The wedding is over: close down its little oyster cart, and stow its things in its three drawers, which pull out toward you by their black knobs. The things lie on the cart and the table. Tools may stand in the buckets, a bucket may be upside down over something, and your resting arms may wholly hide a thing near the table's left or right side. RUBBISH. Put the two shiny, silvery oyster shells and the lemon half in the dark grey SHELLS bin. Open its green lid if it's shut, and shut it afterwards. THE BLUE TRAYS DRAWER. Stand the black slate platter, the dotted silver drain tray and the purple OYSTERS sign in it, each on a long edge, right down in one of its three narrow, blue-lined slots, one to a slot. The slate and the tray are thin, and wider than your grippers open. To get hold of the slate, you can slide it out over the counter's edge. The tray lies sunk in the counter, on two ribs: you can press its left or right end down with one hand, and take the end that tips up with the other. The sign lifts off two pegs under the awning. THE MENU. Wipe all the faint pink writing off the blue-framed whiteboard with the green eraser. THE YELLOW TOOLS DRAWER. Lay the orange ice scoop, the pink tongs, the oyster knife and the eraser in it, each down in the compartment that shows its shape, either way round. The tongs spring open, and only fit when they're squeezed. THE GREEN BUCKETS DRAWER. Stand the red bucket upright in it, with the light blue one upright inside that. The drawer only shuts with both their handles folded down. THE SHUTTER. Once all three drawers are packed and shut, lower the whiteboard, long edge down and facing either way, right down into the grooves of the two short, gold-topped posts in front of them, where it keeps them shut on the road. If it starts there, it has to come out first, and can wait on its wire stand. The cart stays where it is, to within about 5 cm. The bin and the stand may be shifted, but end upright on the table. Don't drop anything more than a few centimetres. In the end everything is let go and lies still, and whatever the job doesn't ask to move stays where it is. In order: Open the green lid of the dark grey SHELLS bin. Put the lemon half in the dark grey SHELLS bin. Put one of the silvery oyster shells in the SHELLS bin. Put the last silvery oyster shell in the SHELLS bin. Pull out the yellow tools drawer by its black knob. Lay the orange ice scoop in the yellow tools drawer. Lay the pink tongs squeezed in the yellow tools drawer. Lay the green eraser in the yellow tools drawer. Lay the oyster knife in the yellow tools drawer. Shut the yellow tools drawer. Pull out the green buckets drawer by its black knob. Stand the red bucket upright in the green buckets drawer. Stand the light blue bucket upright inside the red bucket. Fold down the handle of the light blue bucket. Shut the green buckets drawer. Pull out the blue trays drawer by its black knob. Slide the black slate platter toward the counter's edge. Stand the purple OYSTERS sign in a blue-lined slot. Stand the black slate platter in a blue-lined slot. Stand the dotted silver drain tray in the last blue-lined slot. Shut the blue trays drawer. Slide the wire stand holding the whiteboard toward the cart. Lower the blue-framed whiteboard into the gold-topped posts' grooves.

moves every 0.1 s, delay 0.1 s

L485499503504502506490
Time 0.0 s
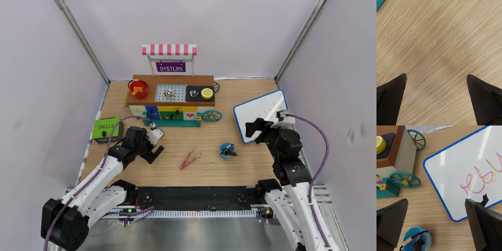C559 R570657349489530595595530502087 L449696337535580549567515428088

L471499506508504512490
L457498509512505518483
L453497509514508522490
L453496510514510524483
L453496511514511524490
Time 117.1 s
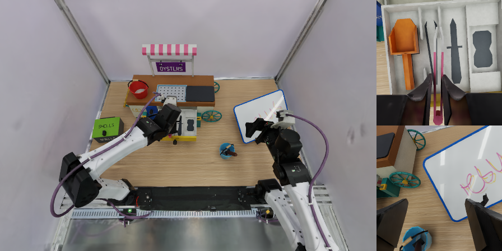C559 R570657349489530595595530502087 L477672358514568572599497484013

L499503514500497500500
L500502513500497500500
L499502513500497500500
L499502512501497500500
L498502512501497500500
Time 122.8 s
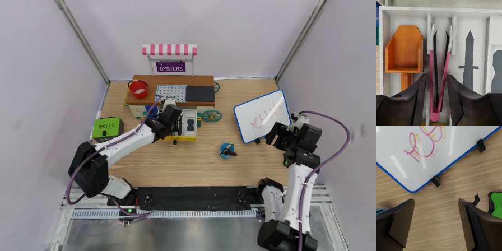C559 R594676340502568573595522476066 L474683364506569572600498493030

R523519483483498499494 L489467496503499499500
R523519484482497498494 L476471490504499499500
R523517484483498498495 L469474486505499499500
R526517484483499498500 L462475484506499498500
R527518483482500498500 L459481484505499500500
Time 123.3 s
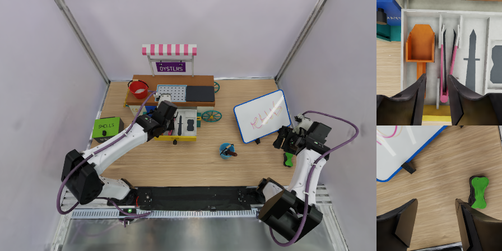C559 R605686335503583555594516470058 L469674361506568573600497494030

R528517482482500497500 L459486483504500501500
R529518482481501497500 L459487483504501502500
R530518481481501497500 L459486483505501502500
R530518481481501498500 L460486483505501502500
R521511485486500498500 L460486483505502502500
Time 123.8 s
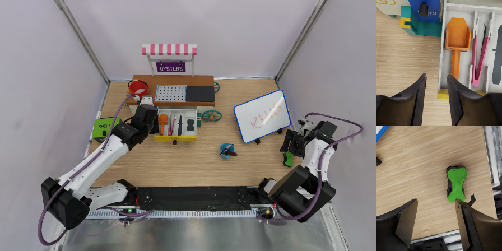C559 R616694329506593536593508464058 L453668355503565576600497498030

R511504490491499498500 L460487483504502502500
R503497494496499498500 L461488483504503503500
R501495496 L462489482504503503500
R500495497 L463489482504504503500
R499495497 L464490482503504503500
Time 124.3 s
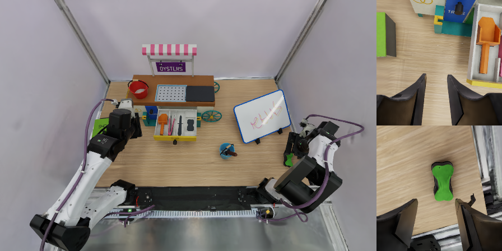C559 R620697326508596528593503463058 L436662348500561579600496503030

R499496498 L465489483503505503500
R498497497 L467490484503506504500
R498498498 L471490485504507504500
R498499499 L482490491504508503500
L488489494505509503500
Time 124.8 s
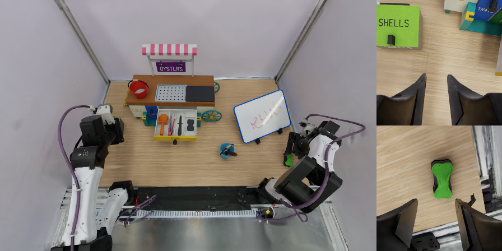C559 R620696326508596526593502464058 L418659340494560580600498509030

L491488496505509503500
L490486497505508503500
L489484498506507503500
L493482500507508504500
L495481502507508504500
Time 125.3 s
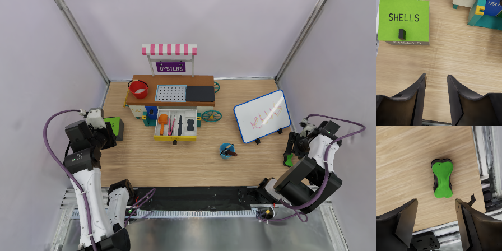C559 R620696326508596526593502464058 L412659336496561579600497508030

L496482503507507504500
L495482503507506504500
L494483503507505504500
L494483503506505504500
L497484505506505504500
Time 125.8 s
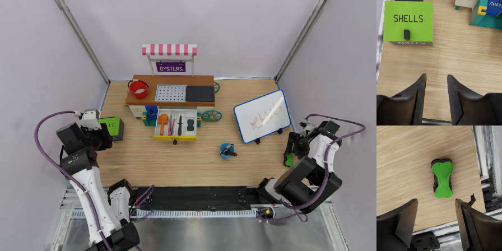C559 R620696326508596526593502464058 L410658335497559580600497506030

L499485506506505504500
L500486506506505504500
L500487506505505504500
L499487506505504504500
L499487506505504504500
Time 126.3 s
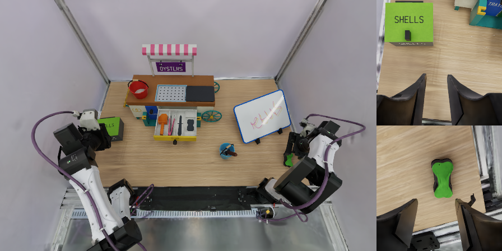C559 R620696326508596526593502464058 L409657335498559581600497504030

L499487506505503504500
L499490505504502503500
L498493504503501502500
L498496503
L499497502
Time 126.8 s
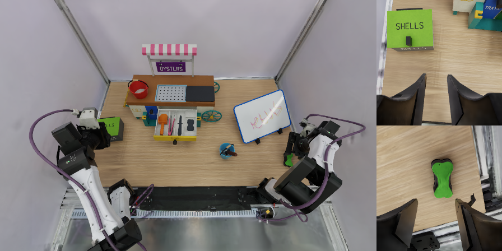C559 R620696326508596526593502464058 L409655336499556583600500501030

L499499501
hold
hold
hold
R501503497506499499500
R502506495512498496500
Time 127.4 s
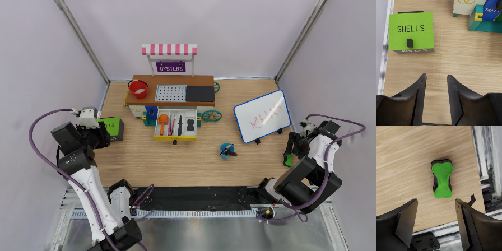C559 R620696326508596527593502464058 L409654336499555583600500501030

R502509494516497495500
R499512495517495495500
R499511500515494496500
R500511502515493496500
R499511502515493496500
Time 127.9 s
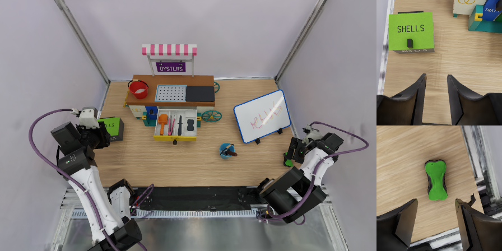C559 R622698323516589544593502462058 L409654336499555583600500501030

R499510502515493496500
R497508504512493497500
R497505506508493499500
R496504506505494500500
R495506504503495501500
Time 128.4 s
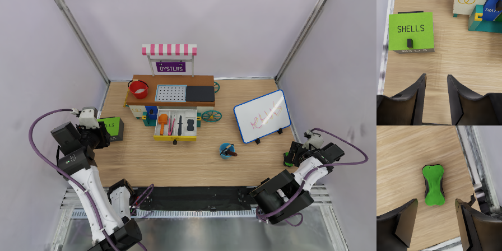C559 R623699323519582554594501465058 L409654336499555583600500501030

R495507502501496502500
R494508501501496502500
R495507500500497502500
R496507500
R497504500
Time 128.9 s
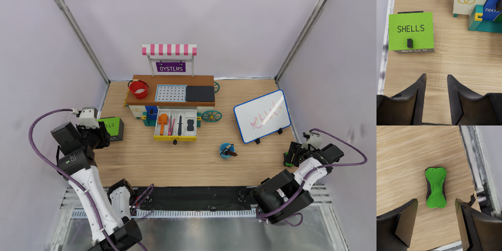C559 R622700324517581556595502469058 L409654336499555583600500501030

R499502500
hold
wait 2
R501511504
R503523507
R504528509
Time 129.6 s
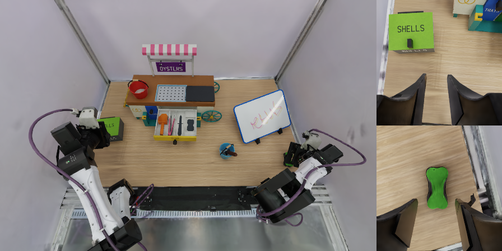C559 R622703324515581556595503469058 L409654336499555583600500501030

R505525510501500500500
R509516511502501497500
R511512511502502496500
R508507509502502497500
R507503505501503497500
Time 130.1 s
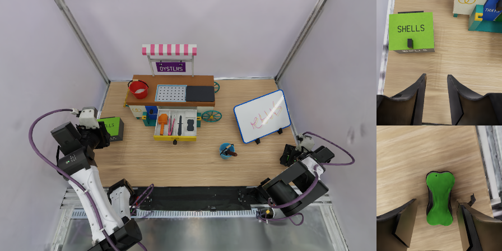C559 R622712326513581556596505471058 L409654336499555583600501501030

R504502501500503499500
R501502499
R501502499499503500460
R500502498499503500460
R499502498498502501460
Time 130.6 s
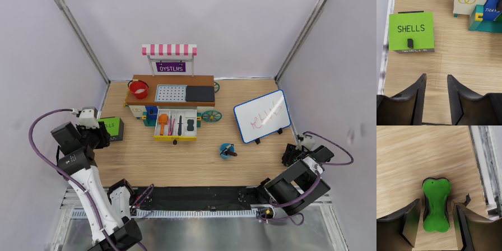C559 R624712328516580558595503470027 L409654336499555583600501501030

R499502498498502501474
R499502498498501501474
R499502497498501501474
R498490497
R498479497
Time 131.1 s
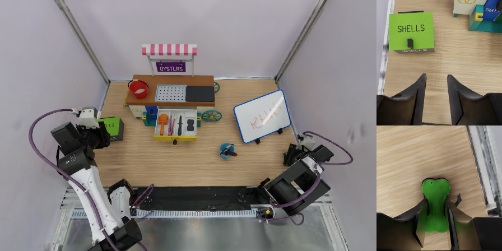C559 R624712328516580558595503469027 L409654336499555583600501501030

R498468497
R501458500
R504463504
R503474504
R501486503
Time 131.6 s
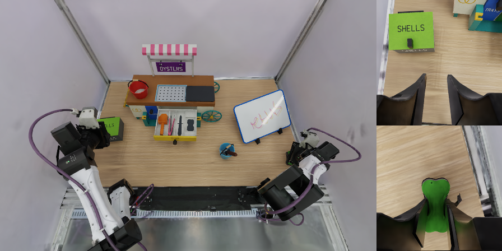C559 R623704326516582555595503468027 L409654336499555583600500501030

R502489503
R505487506503499498490
R506486507504499497490
R507487507504499497490
R506489506504499497490
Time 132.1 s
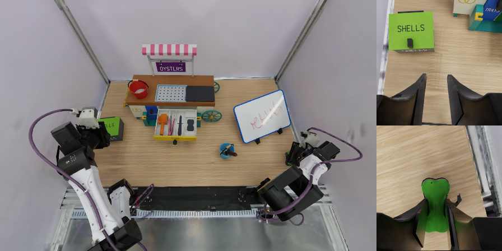C559 R623703326515583554595504468027 L409654336499555583600500501030

R503493504503499498490
R501496503
R500498502
hold
hold
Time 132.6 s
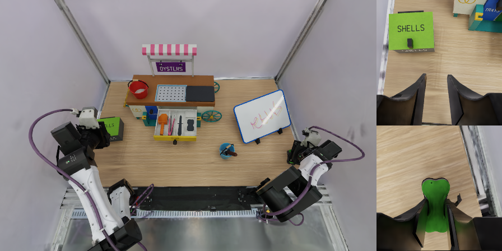C559 R623701327516581556595503469027 L409654336499555583600500501030

hold
hold
R490497510505495499490
R478493519510490499490
R475494520510490500490
